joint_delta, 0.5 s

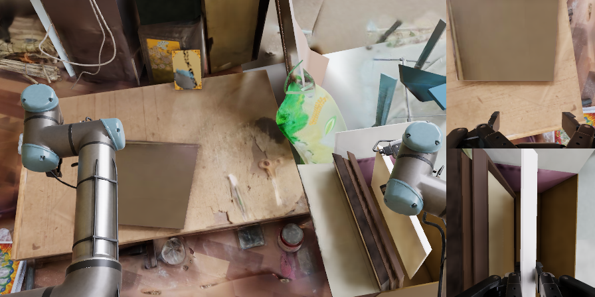R joints 53 -93 107 -110 -103 -217, 435 -492 253, -5 -24 -97, 0 -97 24, 21. L joints 91 -60 66 -99 -80 -75, 714 442 240, 5 17 -98, -97 25 0, 87. Camera 69 74 1231, 52 -9 -85, -17 -99 0

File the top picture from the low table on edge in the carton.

R505520569406492504479
